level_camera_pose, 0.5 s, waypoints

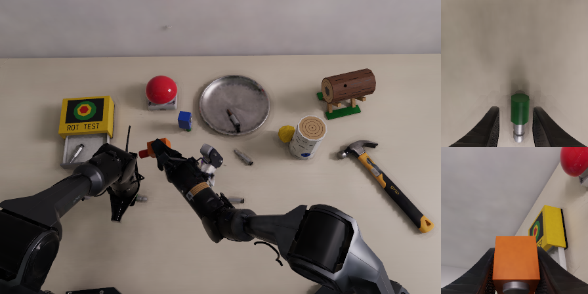R -137 720 338, -61 9 79, 25 96 9, 28. L -231 835 263, -12 99 2, 14 -1 99, 27. Camera 876, 0 90 43, 100 0 0
R466680335439509579525596509028 L442709316488599502514499599027

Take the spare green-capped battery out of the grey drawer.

R466680334439509578525596509018 L438690301502599514555487583039
